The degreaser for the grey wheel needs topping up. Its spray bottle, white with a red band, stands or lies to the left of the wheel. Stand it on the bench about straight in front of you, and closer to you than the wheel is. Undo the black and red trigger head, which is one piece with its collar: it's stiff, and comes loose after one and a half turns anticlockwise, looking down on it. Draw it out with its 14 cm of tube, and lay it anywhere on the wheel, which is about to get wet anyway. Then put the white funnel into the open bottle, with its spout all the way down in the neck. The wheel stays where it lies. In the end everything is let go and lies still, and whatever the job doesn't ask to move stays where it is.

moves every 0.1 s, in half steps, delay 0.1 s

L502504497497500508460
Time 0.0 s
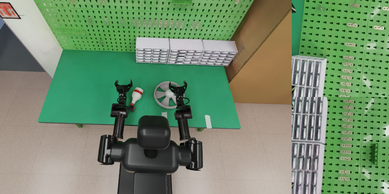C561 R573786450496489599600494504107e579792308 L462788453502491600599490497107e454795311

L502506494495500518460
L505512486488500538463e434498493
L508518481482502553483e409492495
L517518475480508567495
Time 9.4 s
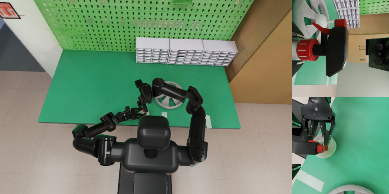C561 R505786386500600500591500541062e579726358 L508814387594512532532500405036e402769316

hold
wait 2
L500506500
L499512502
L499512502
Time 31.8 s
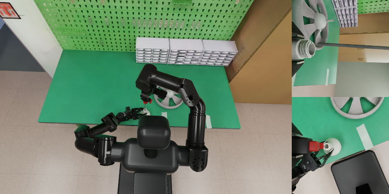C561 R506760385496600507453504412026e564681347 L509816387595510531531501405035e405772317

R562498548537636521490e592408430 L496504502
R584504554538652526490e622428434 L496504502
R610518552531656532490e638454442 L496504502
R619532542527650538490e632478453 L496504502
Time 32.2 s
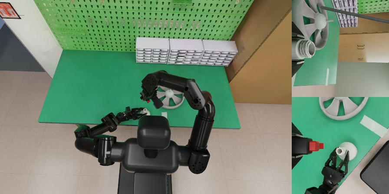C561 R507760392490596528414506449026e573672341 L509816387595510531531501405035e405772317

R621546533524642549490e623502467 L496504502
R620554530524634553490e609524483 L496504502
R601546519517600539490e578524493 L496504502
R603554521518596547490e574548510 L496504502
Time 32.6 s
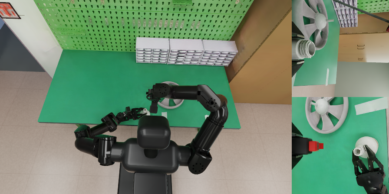C561 R522765400493587549404480521026e591674337 L509816387595510531531501405035e405772317

R594562522520594555490e571580530 L496504502
R589572526521590564490e581624544 L496504502
R587578526521586568490e589672547 L496504502
R586586523515578569490e598704527 L496504502
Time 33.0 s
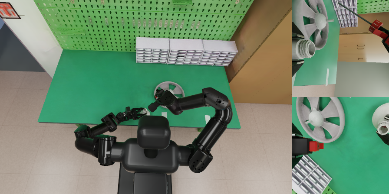C561 R538773408493572569448438559026e605692340 L509816387595510531531501405035e405772317

R575590515509566567490 L496504502
R571588520510562573490 L496504502
R578594521511564578490 L496504502
R587600522512564584490 L496504502
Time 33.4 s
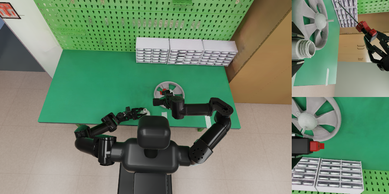C561 R550784415490558581511420559026e620729336 L509816387595510531531501405035e405772317

R593604524513564590490 L496504502
R600610521511560593490 L496504502
R598610517510552590490 L496504502
R585602515511544588490 L496504502
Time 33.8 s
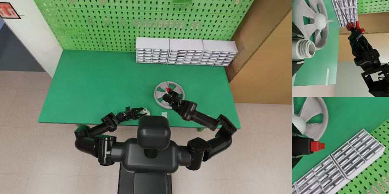C561 R561796422489542590570439537026e628751319 L509816387595510531531501405035e405772317

R577598515512540591490 L496504502
R571596513512534594490 L496504502
R561596514515530598490 L496504502
R554600511512522581490e427600468 L496504502
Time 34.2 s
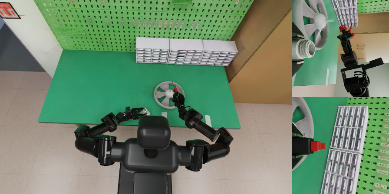C561 R576810429490520597599505510026e624766307 L509816387595510531531501405035e405772317

R541602504506516561490 L496504502
R528590505503512541490 L496504502
R519580504503506524490 L496504502
R509550504502504511490 L496504502
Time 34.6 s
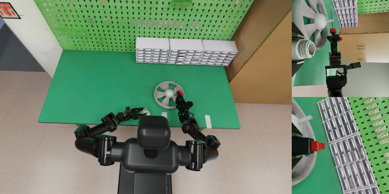C561 R583827430491511599593536505026e611780305 L509816387595510531531501405035e405772317

R504530501 L496504502
R497510500 L496504502
L496504502
L496504502
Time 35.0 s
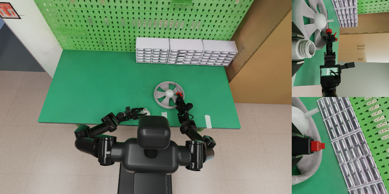C561 R584831430492512599593537503026e607783306 L509816387595510531531501405035e405772317

L496504502
L496504502
L496504502
L496504502
L496504502
R500506500 L496504502
R501510498 L496504502
R500512500 L496504502
R500510500 L496504502
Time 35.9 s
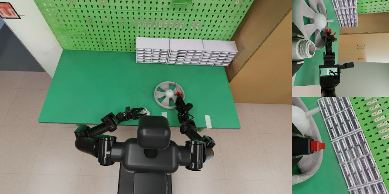C561 R584832430492512599593537503026e606783306 L509816387595510531531501405035e405772317

R498510499 L496504502
R498514499 L496504502
R498516499 L496504502
R500500500500500500490 L496504502
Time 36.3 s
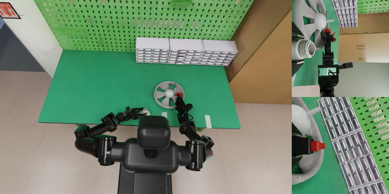C561 R584833431492511599593537503026e604784306 L509816387595510531531501405035e405772317

R500500500 L496504502
L496504502
L496504502
R500498500500500500524 L496504502
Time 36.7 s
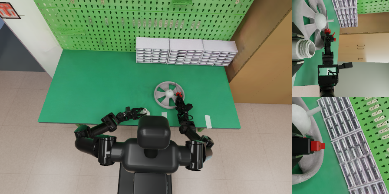C561 R584833431492511599593537503026e604784306 L509816387595510531531501405035e405772317

R500496500500500500524 L496504502
R500494500500500500540 L496504502
R507496497498500499527 L496504502
R504500498498500499516 L496504502
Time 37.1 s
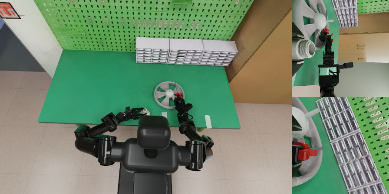C561 R583831431492510599593537504064e605784306 L509816387595510531531501405035e405772317

R504504498498500499505 L496504502
R501504498 L496504502
R501504498 L496504502
R501504498 L496504502
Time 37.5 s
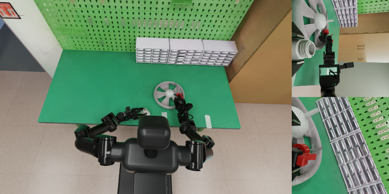C561 R584831431492510599593537504068e606783306 L509816387595510531531501405035e405772317

R501504498 L496504502
L496504502
L496504502
L496504502
L496504502
R502500490 L496504502
R501496481 L496504502
R501490464 L496504502
R497482452500502500500 L496504502
R481482457494510491538 L496504502
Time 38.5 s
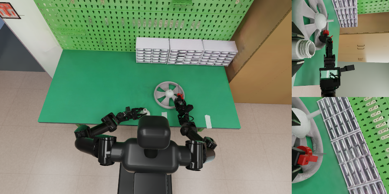C561 R584830425494511599593537502068e609782303 L509816387595510531531501405035e405772317

R461484468489516485538 L496504502
R427484500479522478528 L496504502
R408490524472530471510 L496504502
R393474545477528474500 L496504502
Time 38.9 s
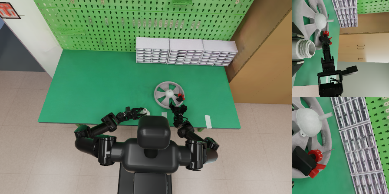C561 R575831421517528594596516478107e608782305 L509816387595510531531501405035e405772317

R397474550479524478500 L496504502
R423476541486516485500 L496504502
R444478532491510491500e443508540 L496504502
R474486516497504498500 L496504502
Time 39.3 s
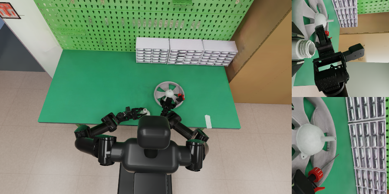C561 R562830427533537587593500465107e597784315 L509816387595510531531501405035e405772317

R486488510 L496504502
R498492506 L496504502
R498492503 L496504502
R498492503 L496504502
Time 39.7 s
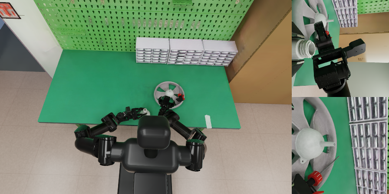C561 R560829428534538586593499464107e594784317 L509816387595510531531501405035e405772317

R498492503 L496504502
R498494503 L496504502
R498496503 L496504502
L496504502
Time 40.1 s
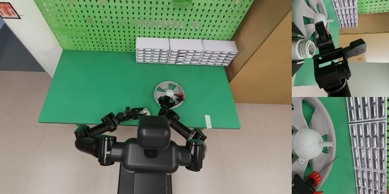C561 R559829429534538586593500464107e595784317 L509816387595510531531501405035e405772317

L496504502
L496504502
R503500507500494500500 L496504502
R506502512500488500500 L496504502
R522508525500478497500 L496504502
R528512537500468497500 L496504502
R535518551500474497500 L496504502
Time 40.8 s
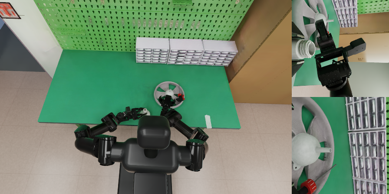C561 R560830434518537591598501480107e597782318 L509816387595510531531501405035e405772317

R534524563500482497500 L496504502
R521522564501490498500 L496504502
R512520560 L496504502
R503514541 L496504502
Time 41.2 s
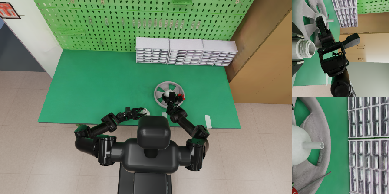C561 R565835446510537592599500489107e597780323 L509816387595510531531501405035e405772317

R501506527 L496504502
R501502513500502500460 L496504502
R499500504500502500460 L496504502
R500500500500500500460 L496504502
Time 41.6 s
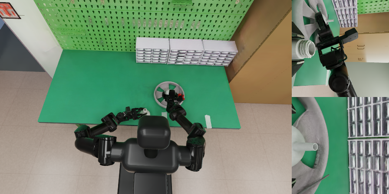C561 R565835449511537592599500489090e592779326 L509816387595510531531501405035e405772317

R502502501498500499460 L496504502
R502502501498500499460 L496504502
R503500500500500500460 L496504502
L496504502
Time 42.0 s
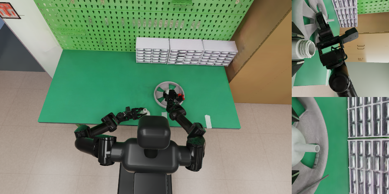C561 R565835449511537592599500489080e592779326 L509816387595510531531501405035e405772317

L496504502
R501504498 L496504502
L496504502
L496504502
L496504502
L496504502
L496504502
R497488498 L496504502
R493474495501498496490 L496504502
R486454488504490483490 L496504502
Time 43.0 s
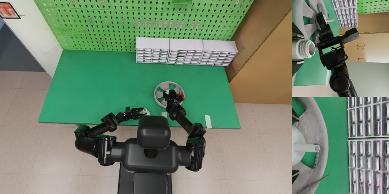C561 R564834448511537592599499489080e595778326 L509816387595510531531501405035e405772317

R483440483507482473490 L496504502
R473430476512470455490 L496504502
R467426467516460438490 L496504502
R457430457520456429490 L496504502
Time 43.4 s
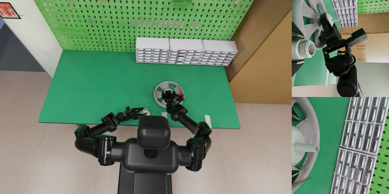C561 R559824444503530595596474505080e603774325 L509816387595510531531501405035e405772317

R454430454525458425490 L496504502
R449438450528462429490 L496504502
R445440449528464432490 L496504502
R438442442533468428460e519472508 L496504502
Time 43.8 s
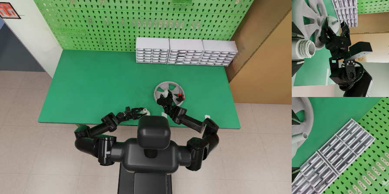C561 R547811432485515598560423521052e613765326 L509816387595510531531501405035e405772317

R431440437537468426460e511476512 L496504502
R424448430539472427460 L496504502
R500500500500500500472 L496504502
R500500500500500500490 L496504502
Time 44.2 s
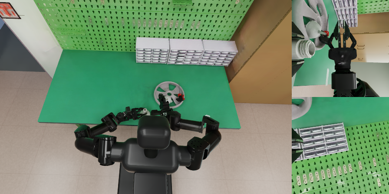C561 R536805422473507596528405514000e615761328 L509816387595510531531501405035e405772317

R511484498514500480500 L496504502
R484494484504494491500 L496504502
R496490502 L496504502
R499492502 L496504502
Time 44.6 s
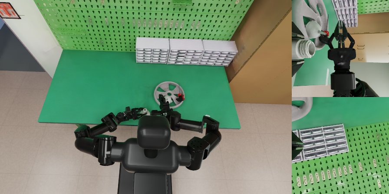C561 R538804422474504596519402509000e615761328 L509816387595510531531501405035e405772317

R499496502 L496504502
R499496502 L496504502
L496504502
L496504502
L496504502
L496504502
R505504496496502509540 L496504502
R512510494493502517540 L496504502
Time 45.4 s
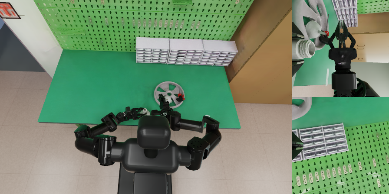C561 R538803422474503596522403509008e616761327 L509816387595510531531501405035e405772317

R526524487484504533540 L496504502
R537536482476506544522 L496504502
R552546478470510557510 L496504502
R560552474465514568500 L496504502
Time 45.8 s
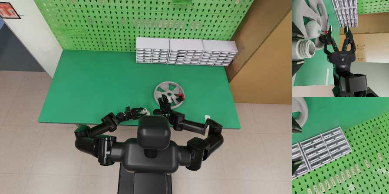C561 R542808418474510596552418523048e619763321 L509816387595510531531501405035e405772317

R567558471462516569500 L496504502
R563558469463518567500 L496504502
R559554471469516554500 L496504502
R550550474476514544500 L496504502
